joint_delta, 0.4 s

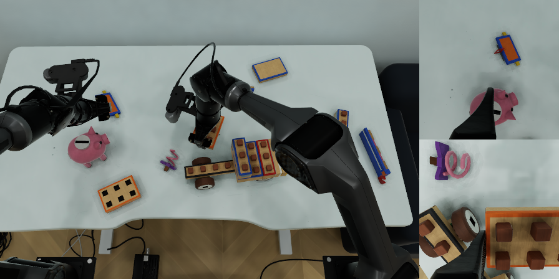R joints 39 139 -108 1 62 -32, 366 4 86, 1 -1 -100, 95 -32 1, 95. L joints -8 92 -46 32 21 -45, 365 290 192, 52 10 -85, 15 -99 -2, 78. Camera -3 6 854, 40 -1 -92, 0 -100 1

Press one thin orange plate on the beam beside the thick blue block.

R544354681503476359459
